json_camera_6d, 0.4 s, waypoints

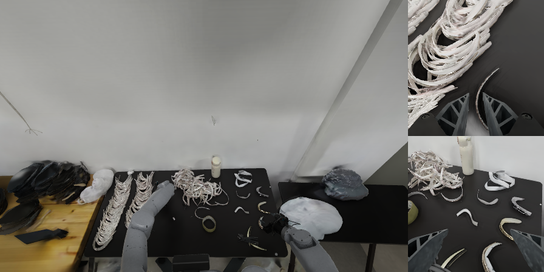R 351 458 1075, -34 -9 94, 91 -30 30, 78. L -339 426 1359, -45 39 80, 76 -31 57, 17. Camera 1277, -2 -71 -71
{"right": {"position": [0.351, 0.458, 1.075], "rotation": [-0.255, -0.950, -0.179, 0.905, -0.300, 0.301], "gripper": 0.078}, "left": {"position": [-0.339, 0.426, 1.359], "rotation": [-0.473, -0.868, 0.153, 0.757, -0.312, 0.574], "gripper": 0.017}}

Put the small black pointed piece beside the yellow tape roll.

{"right": {"position": [0.351, 0.458, 1.075], "rotation": [-0.255, -0.950, -0.179, 0.905, -0.300, 0.301], "gripper": 0.078}, "left": {"position": [-0.291, 0.410, 1.304], "rotation": [-0.452, -0.873, 0.184, 0.800, -0.305, 0.517], "gripper": 0.018}}
